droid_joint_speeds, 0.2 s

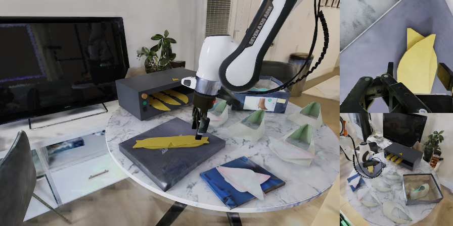R joints 0 33 15 -127 -16 168 -28, 536 180 64, 9 11 -99, -81 58 -1, 67. Camera 144 627 445, 69 -56 -45, -64 -77 -2

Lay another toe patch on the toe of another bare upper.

[-0.22, -0.29, 0.28, -0.31, -0.05, -0.06, -0.27, 0.24]
